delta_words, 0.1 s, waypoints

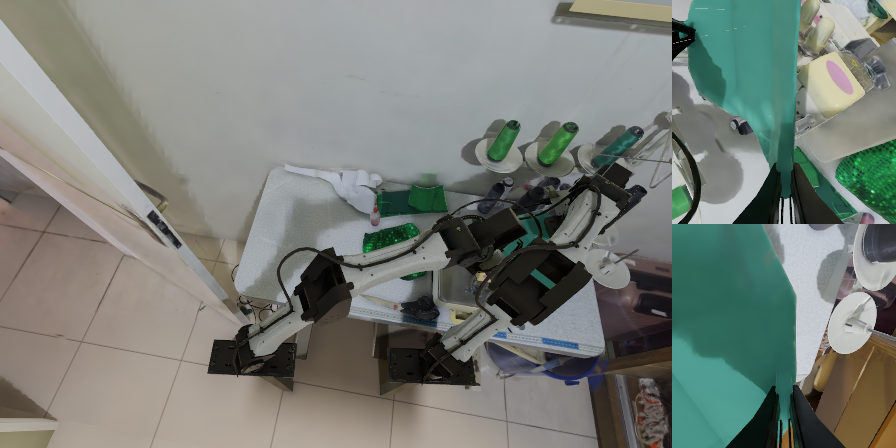R 570 774 384, 35 94 5, 93 -35 10, 8. L 361 745 343, 57 75 32, -59 65 -48, 8. Camera 1047, 1 88 48, 100 -1 0

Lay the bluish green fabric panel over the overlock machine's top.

R right 3 down 9 away 2 tipnear 2 tipleft 1 close 8 L right 3 down 29 near 9 tipnear 6 ccw 1 tipleft 1 close 8
